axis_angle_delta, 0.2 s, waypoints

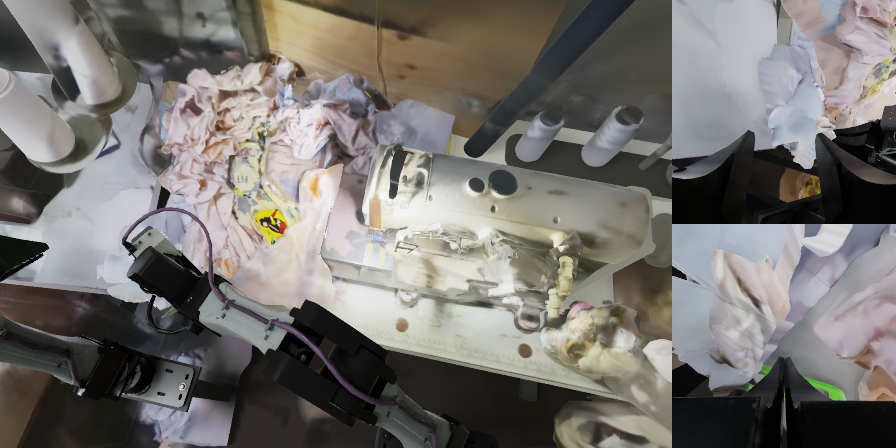R 181 249 24, 35 59 -73, 86 -50 0, 0. L 162 487 130, 83 -35 -43, 12 -65 75, 50. Camera 7 -95 867, 39 9 -91, 21 -98 0

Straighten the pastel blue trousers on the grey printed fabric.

right position: 0.5 0.8 -1.0; rotation: 0.36 0.84 0.40 0.1; gripper: 0.0
left position: 0.0 0.0 0.0; rotation: 0.36 -0.91 0.21 0.1; gripper: 5.1
